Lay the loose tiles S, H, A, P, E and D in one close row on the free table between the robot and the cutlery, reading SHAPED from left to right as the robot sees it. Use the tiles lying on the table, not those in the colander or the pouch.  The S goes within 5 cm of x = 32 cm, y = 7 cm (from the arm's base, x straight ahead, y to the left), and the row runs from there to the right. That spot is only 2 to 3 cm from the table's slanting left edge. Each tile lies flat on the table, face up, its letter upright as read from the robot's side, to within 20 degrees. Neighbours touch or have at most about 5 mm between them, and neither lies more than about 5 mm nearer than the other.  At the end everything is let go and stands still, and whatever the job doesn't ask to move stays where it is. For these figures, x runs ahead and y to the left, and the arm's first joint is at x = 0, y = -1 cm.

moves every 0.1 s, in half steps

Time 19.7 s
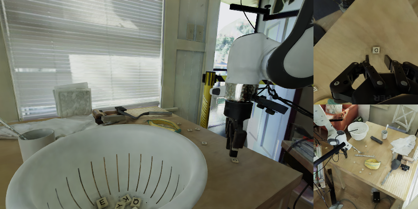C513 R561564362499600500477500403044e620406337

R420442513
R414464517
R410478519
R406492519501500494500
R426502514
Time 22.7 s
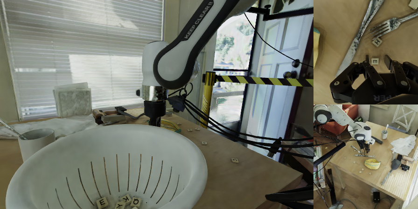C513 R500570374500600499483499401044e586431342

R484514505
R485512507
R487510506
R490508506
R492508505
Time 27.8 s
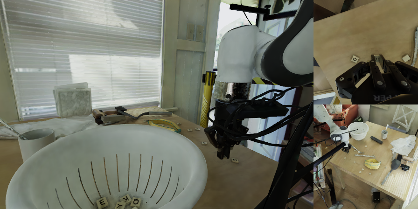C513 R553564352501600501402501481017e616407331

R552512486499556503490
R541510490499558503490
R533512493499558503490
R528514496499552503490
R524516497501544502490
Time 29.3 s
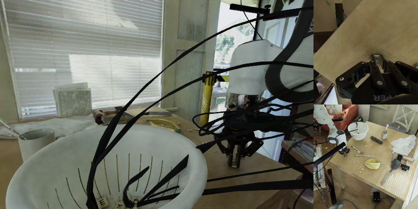C513 R562571353500600500403500524017e612409331

R520500502
R520500502
R520498502
R520498502
R518498503
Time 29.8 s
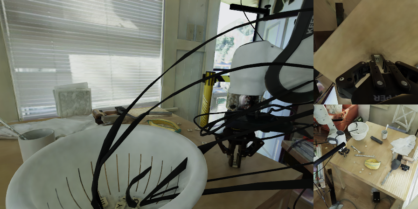C513 R563572354501600500403501524017e612409331

R518496503
R518496503
R517496501
R517496501
R516496499
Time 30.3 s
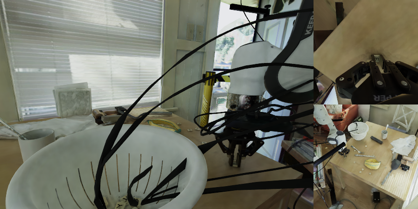C513 R563572354500600500403500524017e612409331

R516496499
R515496498
R515496498
R514496496
R514496496
R514496496
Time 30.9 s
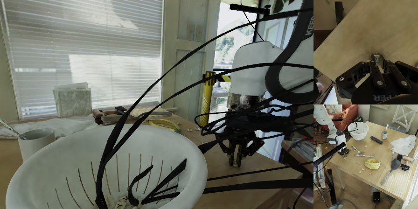C513 R563572355500600500403500524017e612409331

R514496496
R514496496
R514496496
R512496497
R510496496
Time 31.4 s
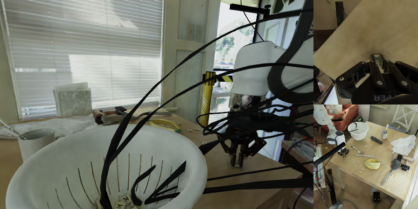C513 R565572355500600500403500524017e612409332

R502496496
R498496497
R494496499
R494496499
R493496497
R493496497
R493496497
R493496497
R493496497
R494496499
R494496499
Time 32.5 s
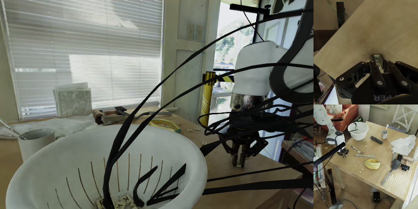C513 R566572354500600500403500524017e613409332

R496496500
R496496500
R496496500501502502527
R496496500501500502527
R496496500501502502527
R496496500501502502518
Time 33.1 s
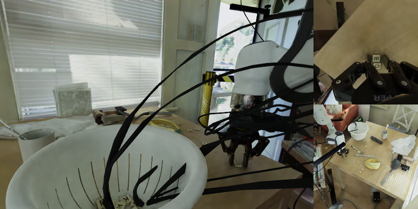C513 R566572354500600500403500524036e613409332

R496496500501502502508
R496498500
R496498500
R496498500
R497498499
R497498499
R497498499
R497498499
R497498499
R497498499
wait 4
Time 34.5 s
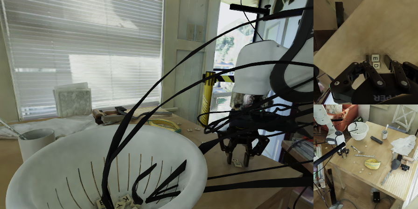C513 R565571354499600500403499524044e614408332

R499488498
R498474501500498500500
R494450513
R493430523499494498500
R488432545496494498500
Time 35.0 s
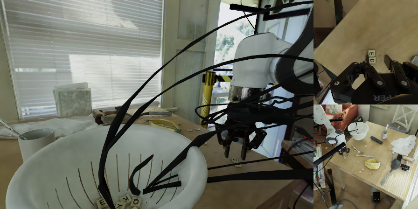C513 R563565357499600502403498523044e619406332

R483440563494496499500
R478454578496496498500
R471470592498494497500
R466482604500492496500
R466492611501490494500
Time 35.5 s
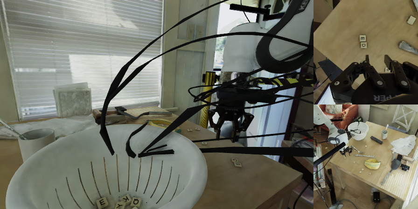C513 R559557369497600499403497523044e626404337

R472500591503492493500
R472508594503492493500
R468512596502492492500
R466514607502492492500
R471516589502492492500
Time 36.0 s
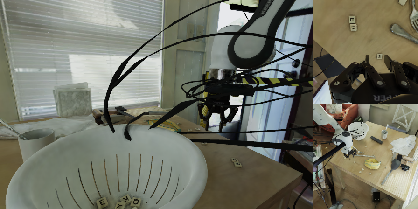C513 R555556384496600500402496521044e620406338

R470516590502492492500
R465518591502492492500
R462518600500490493500
R468518584500492493500
R469520589500492493500
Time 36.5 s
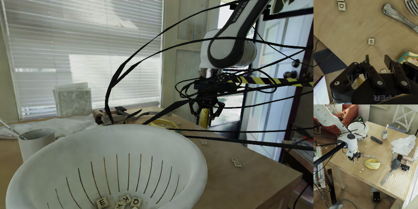C513 R550555398496600501402496519044e613410341

R467520590500492493500
R463520599498490494500
R470520583497492492500
R467522587497492492500
R465524591497492492500
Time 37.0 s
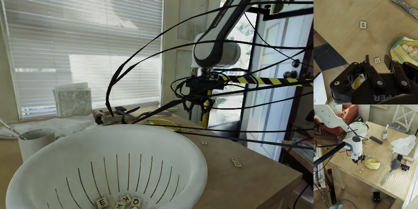C513 R545555412497600501402497517044e606414345

R462524597498490494500
R461528603498490494500
R460532606498490494500
R468534584497490495500
R470540576496490493500
